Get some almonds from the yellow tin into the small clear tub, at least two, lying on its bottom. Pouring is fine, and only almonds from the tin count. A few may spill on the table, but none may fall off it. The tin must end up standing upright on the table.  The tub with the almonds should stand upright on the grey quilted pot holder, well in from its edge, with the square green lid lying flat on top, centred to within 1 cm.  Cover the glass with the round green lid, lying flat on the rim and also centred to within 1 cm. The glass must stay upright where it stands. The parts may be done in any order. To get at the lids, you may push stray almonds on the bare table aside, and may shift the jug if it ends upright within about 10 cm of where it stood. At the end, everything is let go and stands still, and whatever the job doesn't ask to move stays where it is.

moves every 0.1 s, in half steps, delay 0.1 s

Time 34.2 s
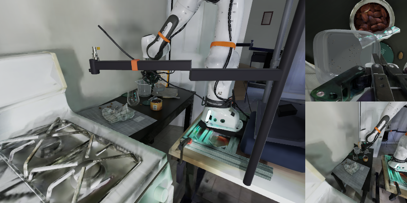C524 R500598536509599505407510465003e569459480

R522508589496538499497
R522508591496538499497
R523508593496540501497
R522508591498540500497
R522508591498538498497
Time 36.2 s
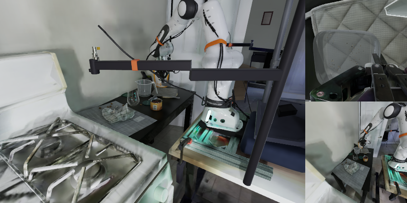C524 R520609596510599494412512546003e558476512

R489562529501508504497
R492552524501506504497
R494538520
R495532515
R494530513
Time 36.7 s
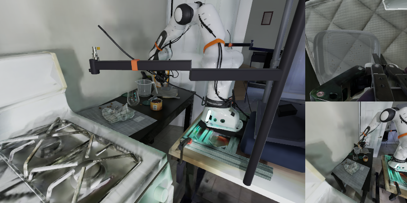C524 R519617598511599494413512548003e555482516

R494530513
R494532511
R494532511
R494532511
R494526511
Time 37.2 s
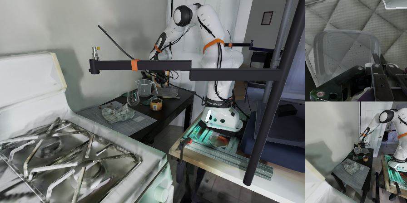C524 R519621599511599494413512548003e554483518

R494520511
R496514511
R496512511
R498510509
R497510507
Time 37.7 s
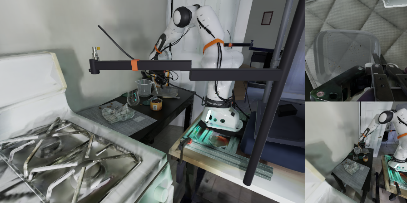C524 R519622599510599494413512549003e553484518

R495508505
R495508505
R495508503
R496508503
R496510503
R496510503
R496510503
R496508503
R495508503
R496508503
R496506503
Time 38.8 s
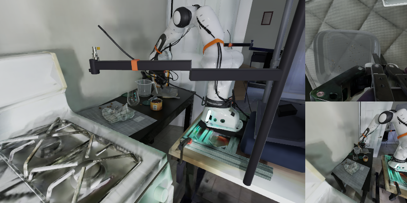C524 R519623600510599494414511549003e553485519

R496506503
R496504503
R496504503
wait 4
R498500500500500500540
R500496500500498500540
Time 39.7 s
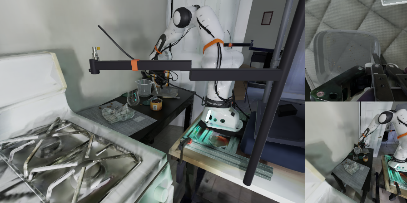C524 R519623600509599494414511549005e554485519

R500486500500498500540
R500474500500500500540
R506442489498500502540
R510408478496502503540
R532402422478510514540
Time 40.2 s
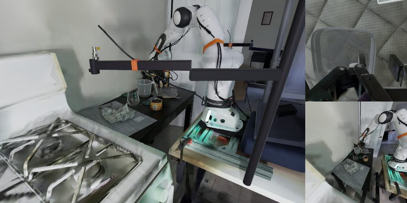C524 R518620602508600495414509550049e556483518

R553406367462516526540
R571424323452518536532
R581436303449520541523
R558450289450520545514
R530460282450522549506
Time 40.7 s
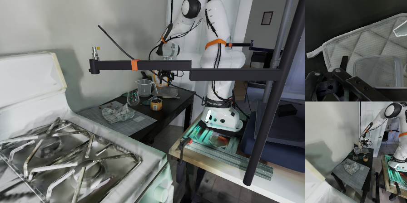C524 R526609578483594469421506561089e566473511

R492472283453522550500
R466480287455522552500
R457494305461520549500
R457506323465518548500
R476522378474510536500
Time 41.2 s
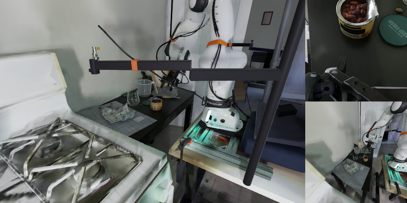C524 R519609543449570450431501573089e573468507

R492536426480504524500
R501526465489500514500
R501514484492500510500
R498500492495498507500
R497490495497498507500
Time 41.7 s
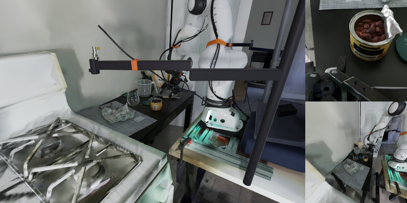C524 R519615535442562447433501575089e572470511

R497486495499498506500
R498486492499498504500
R500488490
R500488490
R500488492
R500488492
R500488492
R500488492
R500488490
R502488491
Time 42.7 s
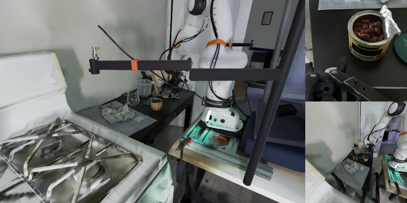C524 R518615535441561447433501574089e572471511

R503490493
R503492495
R503492495
R503492495
R503492495
R503492495
R503492495
R504492497
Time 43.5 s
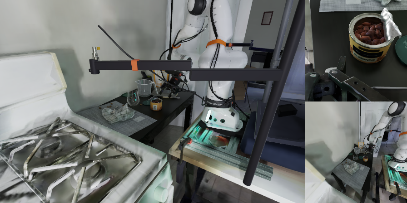C524 R518614534441560446433500574089e572471511

R504494497
R504494497
R504494497
R491504487498500502500
R479516478495500507500
R465528466493500507500
R457544456490500510500
R456552454491498506500
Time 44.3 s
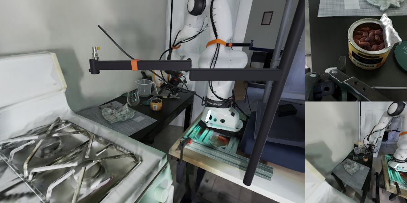C524 R514615531438556445433499575089e571472513

R459554457495498503500
R472544473
R474540481
R475538487
R475538487503498495500
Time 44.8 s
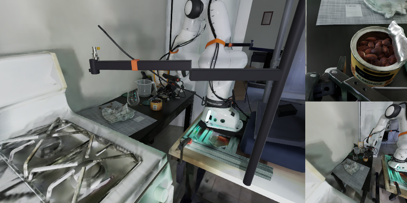C524 R509619525436552443433499574089e569476516

R480536490503498493500
R482536489503498493500
R484536491503500493500
R484536491503500495500
R484536491503498495500
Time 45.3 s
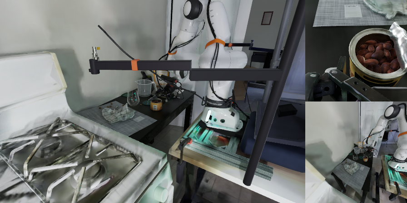C524 R506621522436552443433499575089e567477517

R484538489503498495500
R486536491505498493500
R489534494505498493500
R493530495503498493500
R496526499503498493500
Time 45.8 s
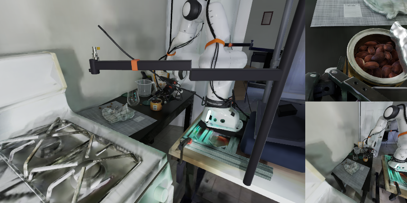C524 R504623521436552443433499574089e566478518

R496526499503500495500
R496524499503500495500
R496524499503498493500
R498524498503498493500
R498524498503498493500
R498524498503498493500
R498524498503498493500
R498524498503498493500
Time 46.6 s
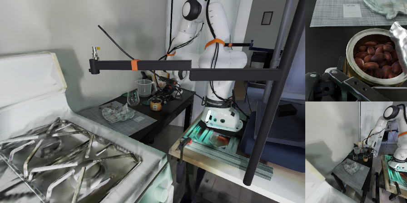C524 R504623521436552443433499574089e566478518

R498522498
R498516498
R498510500
R500504502
hold
